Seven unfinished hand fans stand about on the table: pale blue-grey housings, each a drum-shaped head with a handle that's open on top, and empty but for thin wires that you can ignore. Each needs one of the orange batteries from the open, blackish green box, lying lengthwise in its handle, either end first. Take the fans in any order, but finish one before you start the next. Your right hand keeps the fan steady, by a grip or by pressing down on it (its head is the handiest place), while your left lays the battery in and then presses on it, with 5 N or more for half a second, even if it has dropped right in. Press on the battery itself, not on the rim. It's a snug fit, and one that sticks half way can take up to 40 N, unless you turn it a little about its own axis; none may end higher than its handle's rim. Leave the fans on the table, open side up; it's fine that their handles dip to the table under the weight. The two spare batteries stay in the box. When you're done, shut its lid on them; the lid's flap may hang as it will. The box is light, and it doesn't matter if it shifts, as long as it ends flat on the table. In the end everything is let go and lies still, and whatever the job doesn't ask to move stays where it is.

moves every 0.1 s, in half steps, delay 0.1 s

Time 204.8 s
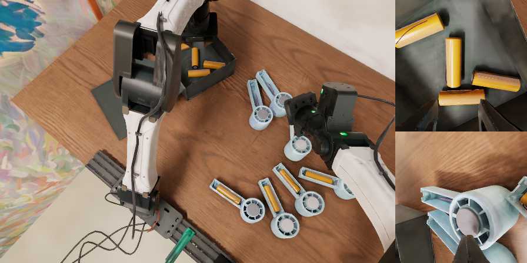C571 R561653325484570570536570438000 L498647369499599516600501502034

R505458518512500499500 L493496510505500504500
R506460516512500499500 L493496510505500504500
R504462515512500499500 L493494510505500504500
R504462515512500499500 L493496510505500504500
R504462515512500499500 L493496510
R504462515512500499500 L494496508
R504462515512500499500 L494496508
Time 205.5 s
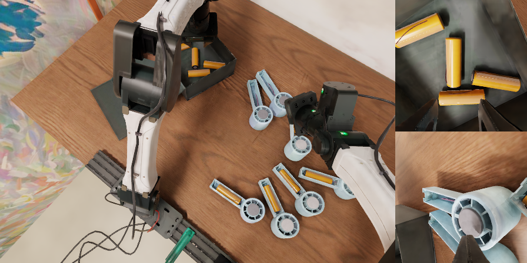C571 R561652326484569570536570439000 L498647369499599516600501502034

R505464513510500498500 L494496508
R504470511507500499500 L494496508
R501476507507500499500 L494496508
R501480503 L494496508
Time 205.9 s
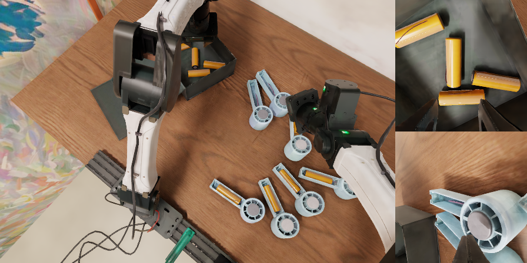C571 R561650327484567572536572441000 L498647369499599516600501502034

R501482503 L495496506
R502484501 L495496506
R500484500 L498496505
R500484500 L498496505
